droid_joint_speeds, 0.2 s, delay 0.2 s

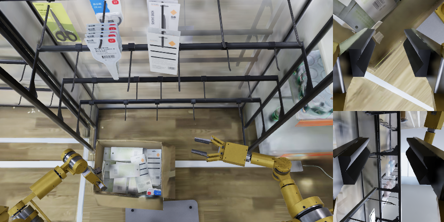R joints -113 63 101 -87 116 65 75, 372 -180 620, 31 93 -20, -95 32 3, 43. L joints 70 78 -50 -64 -39 77 10, 255 299 330, -23 -19 -96, -74 -60 29, 34. Camera 68 -50 1909, 35 -1 -94, -5 -100 -1

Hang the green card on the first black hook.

[0.00, 0.00, 0.00, 0.00, 0.00, 0.00, 0.00, 0.51, 0.00, 0.01, 0.01, 0.01, 0.01, 0.00, -0.01, 0.61]
